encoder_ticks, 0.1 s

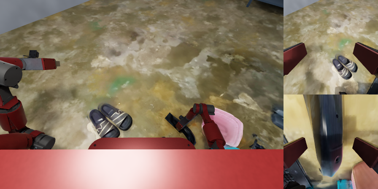R joints 120 -91 -80 -40 -5 68 -44, 475 -310 66, 3 2 -100, 61 -80 0, 92. L joints -113 -84 111 -140 7 116 -19, 564 441 608, 74 4 -68, 3 -100 -3, 92. Torso joints 150. Base. Camera 95 1 1048, 56 0 -83, 0 -100 0
3415,1007,1140,1598,1987,2817,1553,92,761,1088,3311,455,2123,3369,1834,92,150,0,0,2048

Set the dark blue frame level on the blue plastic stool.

3408,1006,1140,1565,1987,2844,1551,92,761,1088,3311,455,2123,3369,1834,92,150,0,0,2048
